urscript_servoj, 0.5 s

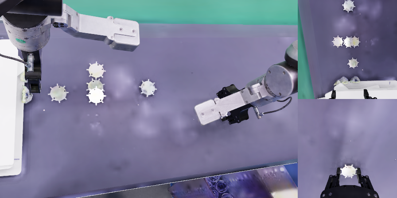R joints 94 59 -125 -121 16 44 48, 277 -223 26, -1 0 -100, 97 23 -1, 40. L joints -85 53 94 -106 -2 50 -80, 378 203 121, 0 -1 -100, -100 8 0, 69. Camera 166 185 697, 21 -30 -93, -15 -95 28
servoj([1.6403, 1.0346, -2.1793, -2.1192, 0.2732, 0.7758, 0.8424]) # right
rq_move(108) # right
servoj([-1.4823, 0.9165, 1.6402, -1.8527, -0.0325, 0.8732, -1.3879]) # left
rq_move(0) # left

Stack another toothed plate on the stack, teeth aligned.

servoj([1.5311, 0.6378, -1.9627, -1.9039, 0.4745, 0.9835, 0.8125]) # right
rq_move(135) # right
